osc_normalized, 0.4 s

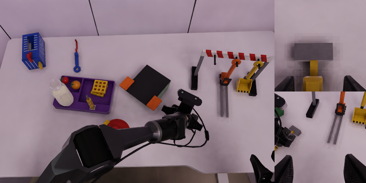R 97 -284 259, 86 13 -50, 13 -99 -3, 46. L 299 -145 33, 47 -30 -83, -53 -85 0, 43. Camera -6 7 850, 44 2 -90, -1 -100 -3

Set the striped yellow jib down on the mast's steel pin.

[0.000, 0.000, 0.000, 0.000, 0.000, 0.000, 0.07, 0.001, 0.002, 0.002, 0.006, 0.001, -0.003, 0.58]
